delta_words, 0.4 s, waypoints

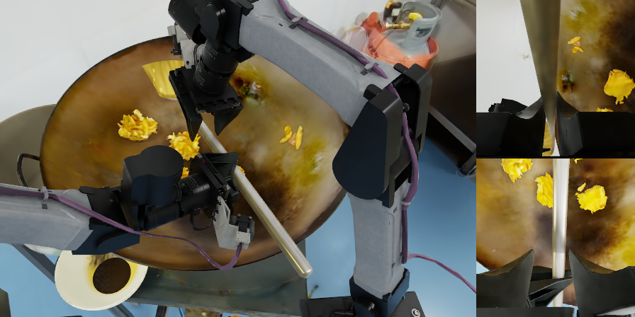R -47 447 436, -31 94 16, 84 19 50, 50. L 10 470 381, 80 24 55, -20 97 -13, 12. Camera 1418, 3 77 64, 100 -4 0

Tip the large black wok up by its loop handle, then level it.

R right 47 up 34 away 26 tipaway 3 cw 1 tipleft 2 open 1 L left 2 up 5 away 1 tipaway 1 close 12
